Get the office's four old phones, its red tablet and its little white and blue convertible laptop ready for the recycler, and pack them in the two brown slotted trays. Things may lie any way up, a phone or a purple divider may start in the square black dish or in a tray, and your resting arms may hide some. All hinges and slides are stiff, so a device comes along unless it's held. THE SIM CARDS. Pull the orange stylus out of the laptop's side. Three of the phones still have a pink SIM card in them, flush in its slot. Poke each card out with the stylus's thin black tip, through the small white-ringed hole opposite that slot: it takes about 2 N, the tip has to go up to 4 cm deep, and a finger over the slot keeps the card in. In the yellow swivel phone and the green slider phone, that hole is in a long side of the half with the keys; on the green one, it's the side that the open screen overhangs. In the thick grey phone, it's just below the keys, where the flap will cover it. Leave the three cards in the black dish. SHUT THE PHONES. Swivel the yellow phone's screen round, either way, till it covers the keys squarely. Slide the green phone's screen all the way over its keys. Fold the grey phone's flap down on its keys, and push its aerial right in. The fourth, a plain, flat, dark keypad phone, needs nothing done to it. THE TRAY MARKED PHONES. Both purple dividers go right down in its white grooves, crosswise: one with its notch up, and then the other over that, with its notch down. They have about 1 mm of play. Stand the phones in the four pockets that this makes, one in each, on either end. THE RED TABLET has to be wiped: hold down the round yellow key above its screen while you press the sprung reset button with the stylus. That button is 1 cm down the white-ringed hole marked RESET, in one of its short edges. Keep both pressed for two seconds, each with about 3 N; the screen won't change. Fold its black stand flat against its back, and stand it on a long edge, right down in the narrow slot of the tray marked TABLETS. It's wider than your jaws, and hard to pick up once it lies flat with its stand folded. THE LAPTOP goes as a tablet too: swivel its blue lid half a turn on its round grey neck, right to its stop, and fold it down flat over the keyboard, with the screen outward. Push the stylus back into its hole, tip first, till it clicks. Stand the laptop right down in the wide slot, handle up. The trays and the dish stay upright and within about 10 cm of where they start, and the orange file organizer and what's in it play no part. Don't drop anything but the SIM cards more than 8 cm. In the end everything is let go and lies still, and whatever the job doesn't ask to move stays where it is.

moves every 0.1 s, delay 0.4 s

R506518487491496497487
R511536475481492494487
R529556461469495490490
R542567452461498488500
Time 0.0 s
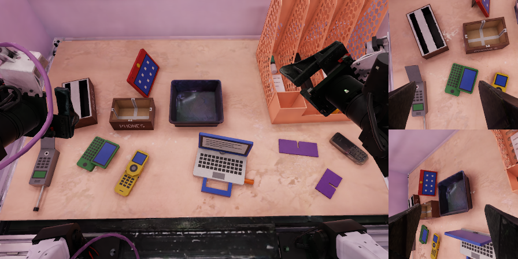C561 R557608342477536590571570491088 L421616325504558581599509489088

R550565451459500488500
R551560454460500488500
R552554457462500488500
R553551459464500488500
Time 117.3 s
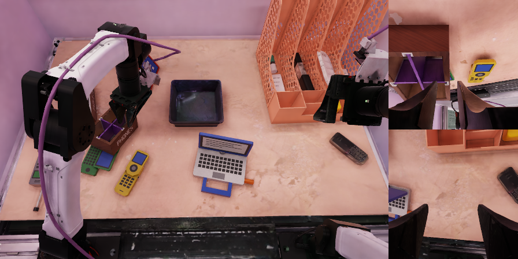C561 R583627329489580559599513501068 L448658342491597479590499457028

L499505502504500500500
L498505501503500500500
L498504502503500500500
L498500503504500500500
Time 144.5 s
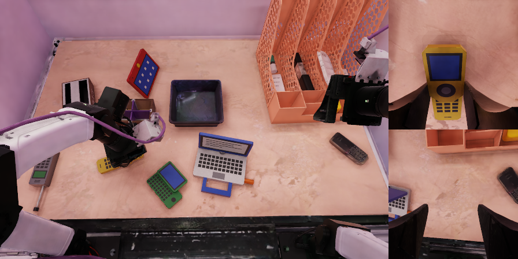C561 R583627329489580559599513501068 L448673320521597509539501408044

L505501499499502497521
L504500499499502498521
L502500499499501499520
hold
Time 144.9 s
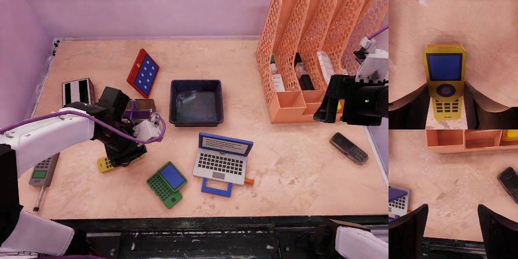C561 R583627329489580559599513501068 L448674321521597510538501407044

hold
hold
hold
L496492491497500501500
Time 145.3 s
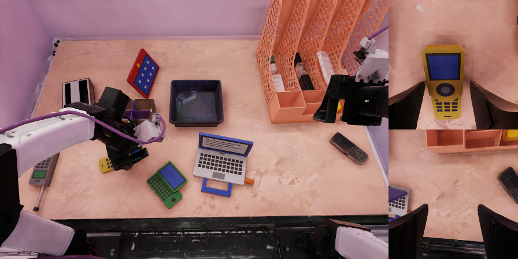C561 R583627329489580559599513501068 L449674321524597509536500407064

L492485483493500502500
L494469486495498501500
L497453493500495500500
L520451494504500499500
L540457487504504499500
L562471476501511500500
L573479469500515501500
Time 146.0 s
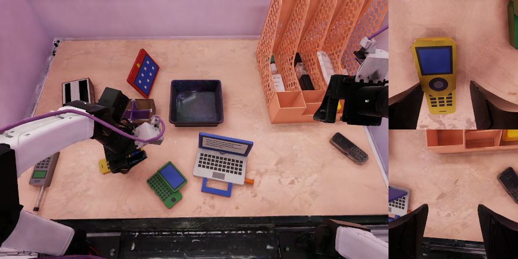C561 R583627329489580559599513501068 L448673317523597503536495407064

L574483471501516501468
L573488474502515501468
L572496475502516502477
L573501475503516502500
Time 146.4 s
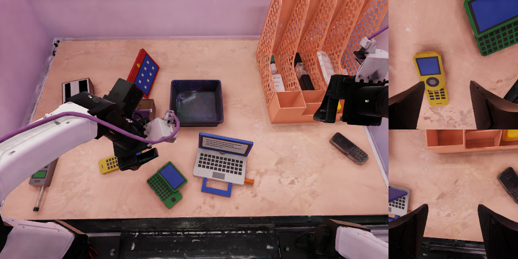C561 R583627329489580559599513501068 L462660314526596505526498403064

L572506477503516501500
L572508479504515500500
L560509485504511499500
L549508489504508499500
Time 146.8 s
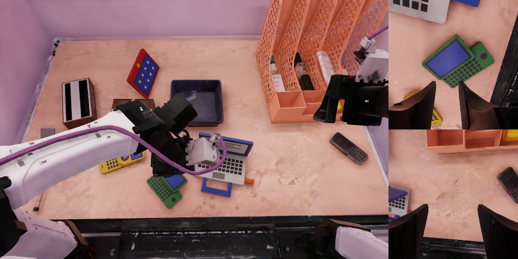C561 R583627329489580559599513501068 L487658304527596498502498400032

L530502497504503498500
L517497503504499498500
L509494506504497498500
L508493506504497498500
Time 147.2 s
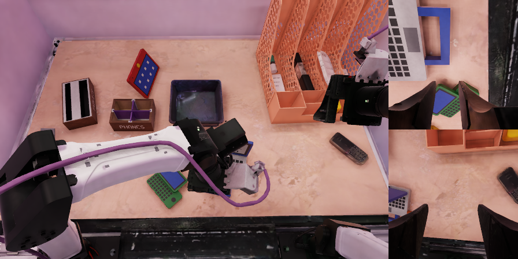C561 R583627329489580559599513501068 L508663295524597492482496402032

L507493506504498498500
L507494506504498498500
L506495505504498498500
L505496503503499499500
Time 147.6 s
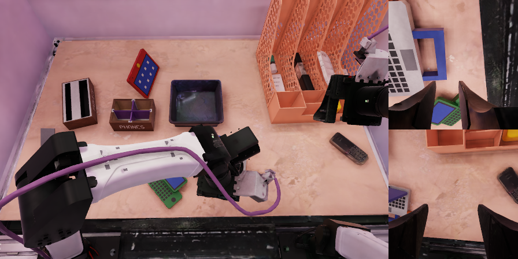C561 R583627329489580559599513501068 L512664294523597491479496402032

L503497501
L501498501
hold
hold
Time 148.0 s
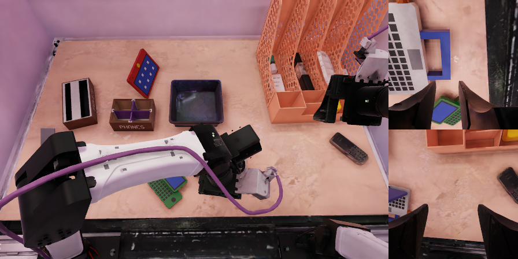C561 R583627329489580559599513501068 L513663295524597494481499402032

hold
hold
hold
hold
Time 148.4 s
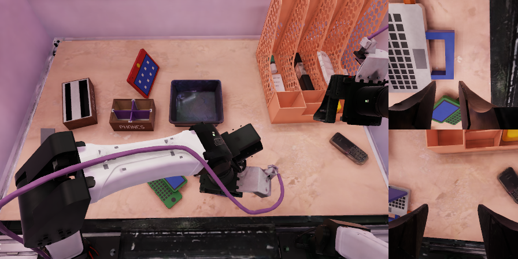C561 R583627329489580559599513501068 L513663296525597496482501402032

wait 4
L501509497
L502516496499501500500
L502521495
L501524496
L501524497
L501522498
L500517498
L500516498
L499516498
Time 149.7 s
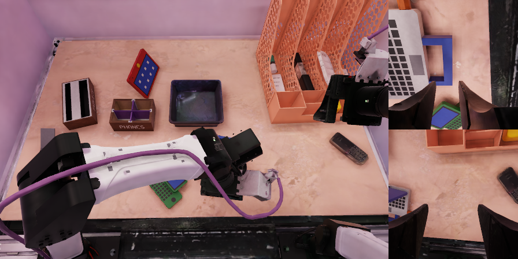C561 R583627329489580559599513501068 L514665295526597496480501402032

L498518498
L498520497
L498517497
L498513498
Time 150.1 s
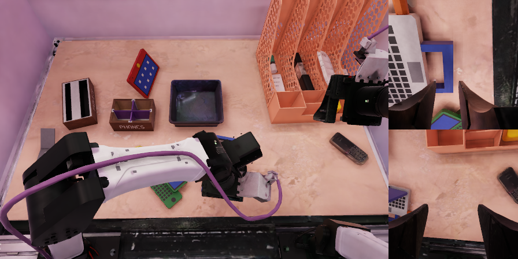C561 R583627329489580559599513501068 L515669295526596496480502402032

L497510498
L496509498
L496509497
L496509497
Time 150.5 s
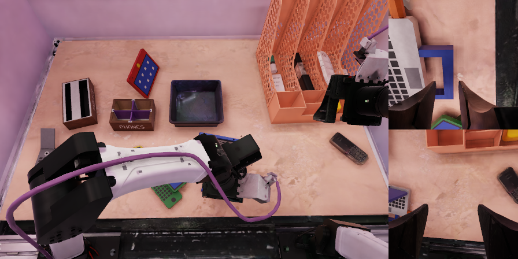C561 R583627329489580559599513501068 L516672295526596496480501402032

L496509498
L497506498
L499503499
L500500499499500500468
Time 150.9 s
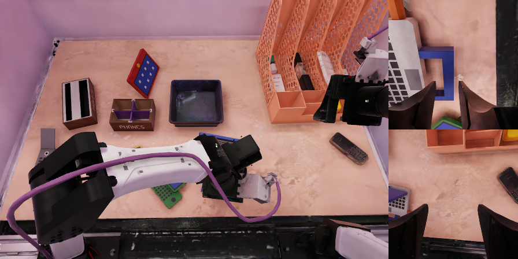C561 R583627329489580559599513501068 L516672295526596496480501402032

L501499500499500499468
L501499500499500499480
L501499499499500499487
L501499498499500499487
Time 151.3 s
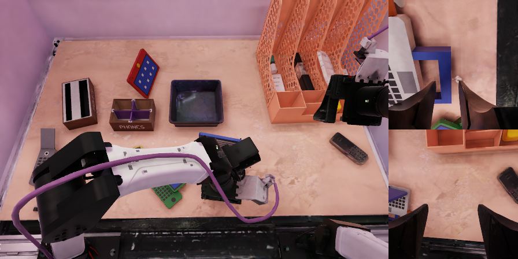C561 R583627329489580559599513501068 L515674295524597495480500402026

L501499498499500499487
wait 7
L494487495498504502490
L487475491496507505490
L491461497495512501490
L497448504494516497490
L505441521497519491490
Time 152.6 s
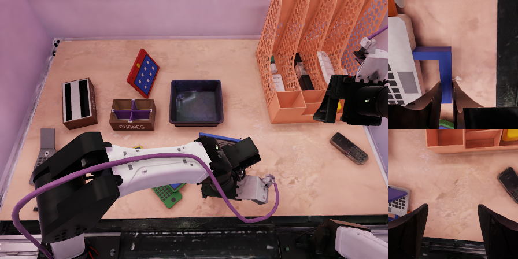C561 R583627329489580559599513501068 L515674295525597495481500402014

L512436539502519486490
R485491503508487504468 L515437550504521482490
R469481506516473508468 L515441552504523481490
R446480501525458517478 L517452560505523480490
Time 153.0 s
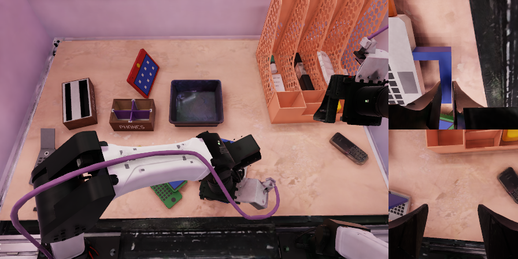C561 R583627329489580559599513501068 L513670291522596483472489405014

R430481494530449523500 L520464568505522480490
R429502484525451525500 L517481569507517484490
R433517480519456524500 L513491566509513487490
R449529480510467519500 L507492542508510492490
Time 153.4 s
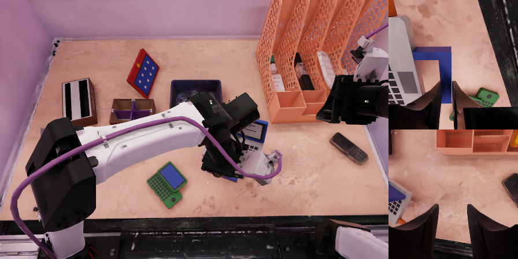C561 R579625330479576562598517513037 L519653304536591478457495410014

R461532481505476515500 L505488523507508494490
R474515489505484510500 L504484511506507495490
R484503495506489506500 L504483508506505496490
R490494500506492504500 L504483509506504496490
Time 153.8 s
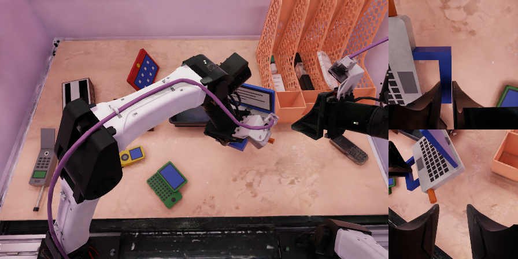C561 R562631325440557556579533551037 L523650323546585476447504415014

R492494500505494503500 L504483510506503496490
R492496498503494503500 L504485510506503496490
R493497498502495503500 L502491507504502498490
R494498497502496503500 L499496504
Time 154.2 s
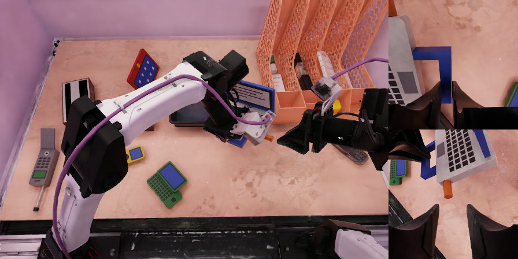C561 R556638322429551549570539561037 L524651325546585474444505417014

R495499498501497502500 L498498503
R497500498 L498500502
R499501498 L498500502
R500502499 L499500503
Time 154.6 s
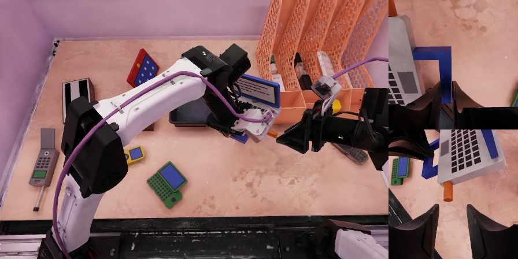C561 R555637322427548548567538564037 L525647327548584476442511420014

R501502499 L499500502
R501502499 L499500502
hold
hold
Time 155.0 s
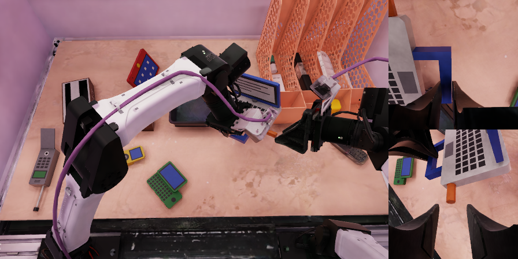C561 R553636322425546547565538566037 L525647327548584476441511420014

R496503504
R491504506499502499500
R489505509
R491504511498504499500
R496503512499505499500
R498503512499505499500
R497503511499505499500
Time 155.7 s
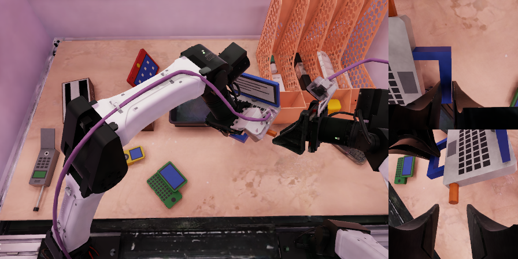C561 R551637321424546545563538568037 L525647327548585477441511420014

R496503512499504499500
R496503512499504499500
R498502510500504499500
R501501508500505499500
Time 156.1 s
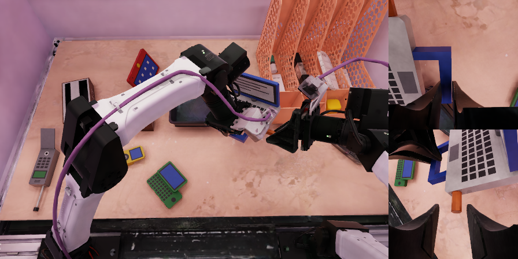C561 R548638323424547545563538567037 L525647327548585477442511420014

R502500506500504499500
R503499506500504499500
R502499505500504499500
R502499505500504499500
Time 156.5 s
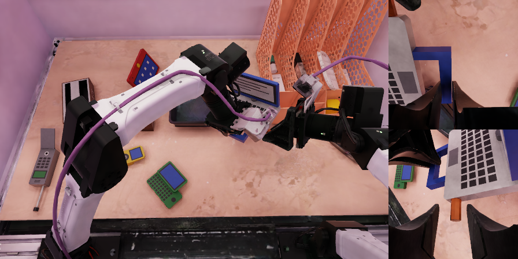C561 R546639324424547545563539567037 L525647327548585477442511420014

R502499504500503499500
R501499503
R501499502
R500498501501500500464
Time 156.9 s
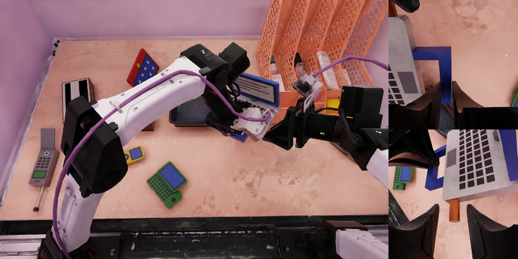C561 R547639325425548546564539566037 L525647327548585477442511420014

R500498501501500500464
R500498500501500500478
R501499501501500500488
R501499501501500500488
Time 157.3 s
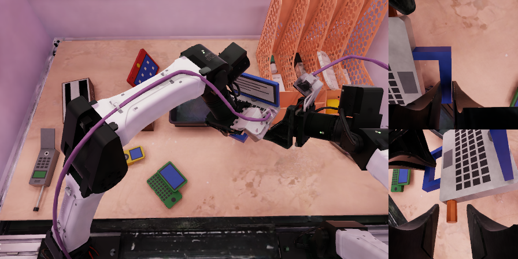C561 R547639326426548547566539564030 L525647327548585477442511420014

R501499501501500500488
R500499501
R500499501
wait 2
R503500500 L494504504500498503490
R505502499499500500490 L488507509501496505490
R507501497 L488507508501496505490
R508500494 L489507507500496505490
R512499490 L489507507500497505490
R514498487 L489507505500497505490
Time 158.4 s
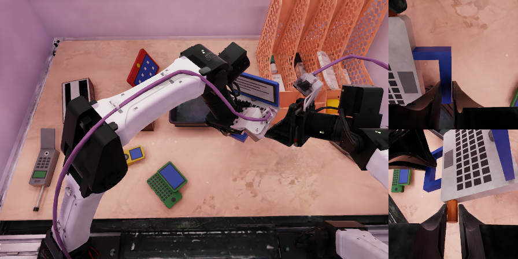C561 R547639326426548547566539564013 L525647328548585477442511419014

R516496485 L493505502500498504490
R516495484 L496504498499500503490
R518494483 L501501495499501500490
R518492482499498499490 L506499492498503498490
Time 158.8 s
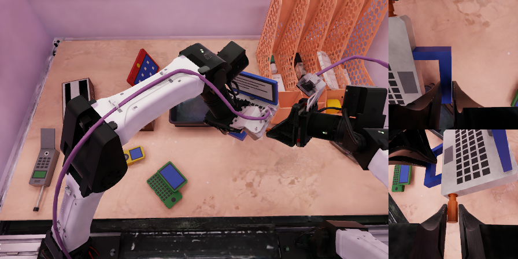C561 R549639325425547547566539565013 L524647329548585479443512419014

R521491479 L505499492498502498490
R521490477 L505499492498502499490
R515493480 L505499492498502499490
R513493481 L504499491498502499490
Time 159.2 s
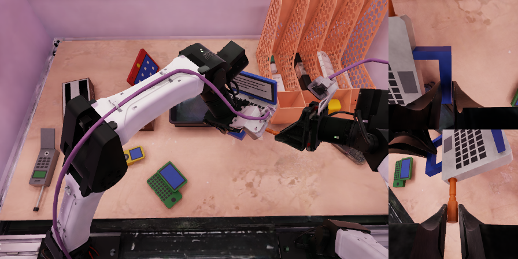C561 R554637322426547548566539564013 L524647329547586479443512418014

R511493482 L503500491497502499490
R512492482 L503500491497502499490
R509493484 L503500491497502499490
R506495486497498501490 L503500491498502500490
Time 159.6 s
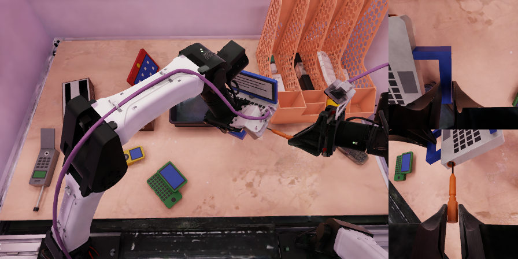C561 R560635318426547548566539564013 L524647330548586480443512419014

R505496487497498501490 L502500493
R504495487497498502490 L501500496
R504494488497498503490 L502500498
R503493488497498503490 L502500499
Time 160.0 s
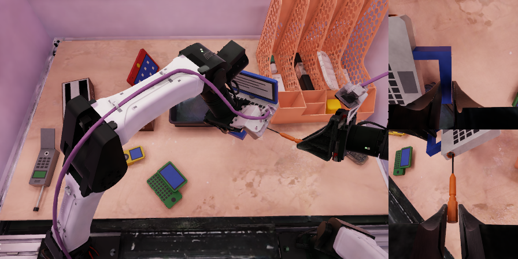C561 R564634315427548549567537565013 L524647329548585479443512419014

R500493488497498504490
R498492490498498504490
R496493492498498504490
R495493494498498505490
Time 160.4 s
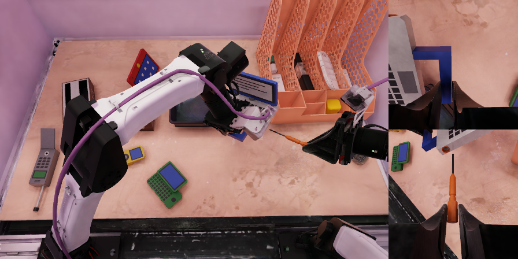C561 R567634313428549548568536564013 L524647328547585477443510419014

R495493495498499505490
R495493495497499505490
R495493496498500505490
R495494497498500504490
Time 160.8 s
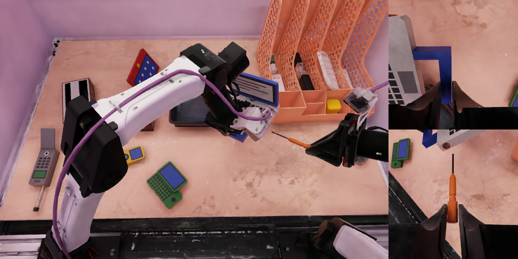C561 R568633312428550548567535565013 L524647328547585477442510419014

R496497497499500504490
R497498498
R499498500
hold
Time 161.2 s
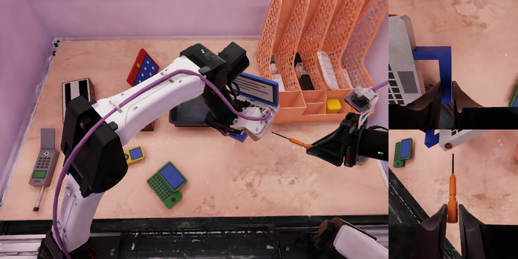C561 R568633311427550547566536565013 L524647328547585477442510419014

hold
hold
hold
hold
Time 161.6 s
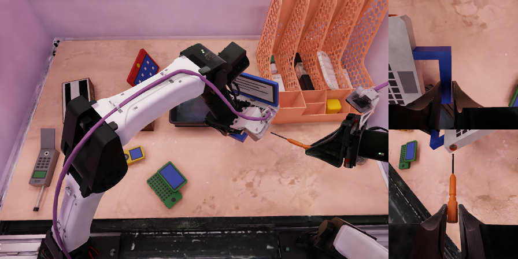C561 R567632310425548546565539565013 L524647328547585477442510419014

L500508498503501504490
L501516495505503508490
L502524489506505511490
L502531484506506513490
L500537481505506514490
L498541480505506515490
L496539482505506515490
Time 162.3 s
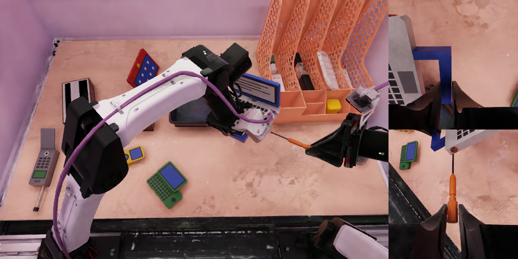C561 R567632311425547546565540565013 L525647327546586479441512420014

L495537484506506515490
L499534484506507512490
L501533484506507510490
L500535485505506509490
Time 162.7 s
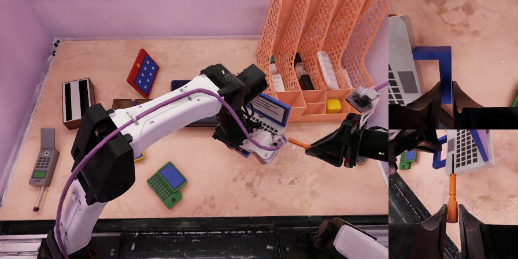C561 R567632311425547546565540565013 L528654320537590479435510425014

L497538486504505509490
L490537491502503509490
L484536495501501510490
L484526500501500508490
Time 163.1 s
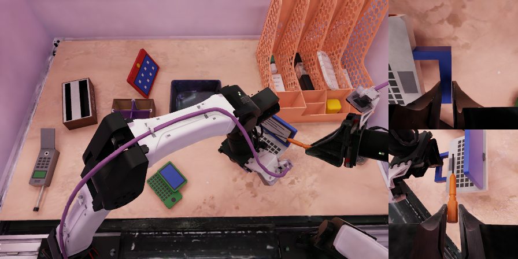C561 R567632311425547546565540565013 L531662313527594480427507432014

L487518502501500507490
L489512503501499505490
L490510503501499505490
L489510503501499505490
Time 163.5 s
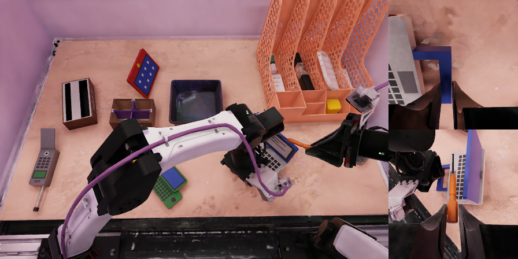C561 R567632311425547546565540565013 L531670308522595480424504435014

L488510502501499506490
L489510502501499506521
L490508501500499505521
L492505500500499503519
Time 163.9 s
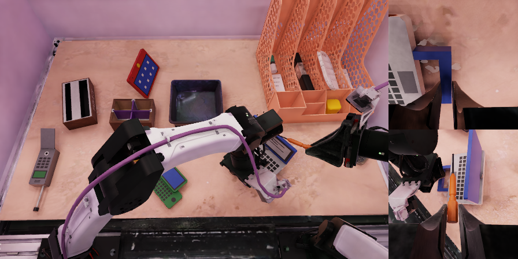C561 R567632311425547546565540565013 L531672308521596480424504436014

L493505499499499503500
L493504498498499503500
L495502499
L496501499
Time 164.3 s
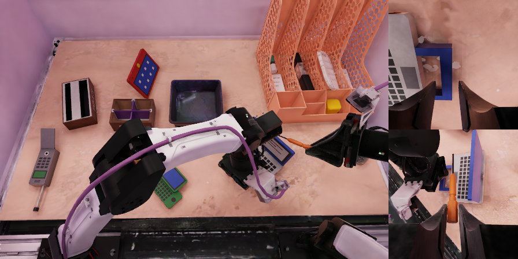C561 R567632311425547546565540565013 L530673309519596482424503436033

L488494497497499504500
L480487495495499507500
L484470500495495503500
L494453505496491497500
L487438508497480490500
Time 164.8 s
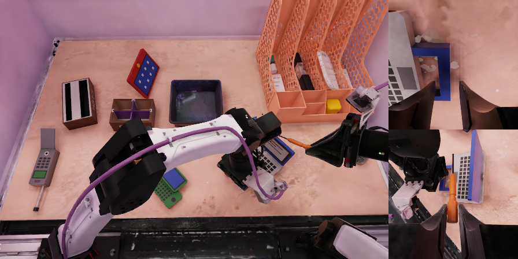C561 R567632311425547546565540565013 L529674308518597482424502435034

L477428506497470485500
L456424499496463484500
L446425497496460483500
L441436494495459483538
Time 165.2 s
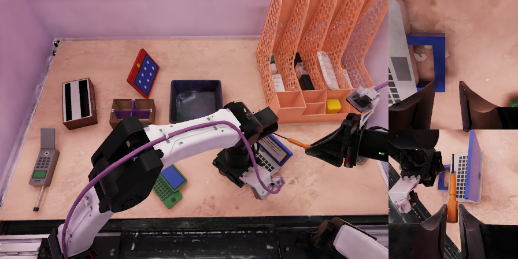C561 R567632311425547546565540565013 L525670309514597479427496432034

L438447492494459484538
L437457491495459483527
L437460491496459482500
L438465491499462479500
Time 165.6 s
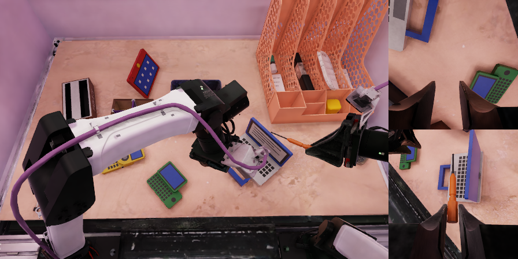C561 R567632311425547546565540565013 L508652310529594485453500412039

L440467492501464478500
L441475493504467477500
L441480495506469478500
L440488497509470479500
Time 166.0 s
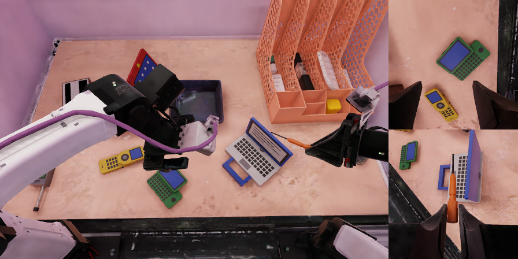C561 R567632311425547546565540565013 L483640308544590498494501400072

L439493500512471481500
L436500503515471484500
L434505506517471487500
L429510509519470490500
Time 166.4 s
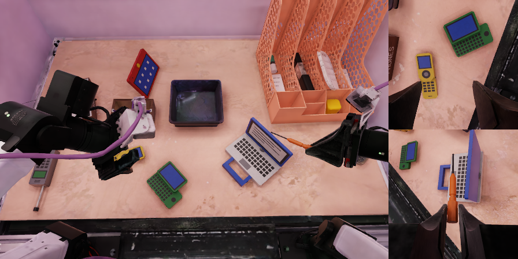C561 R567632311425547546565540565013 L459634306555580523535503406072

L425513512520470493500
L423516512521471496500
L422517512521472499500
L428522508518474500500
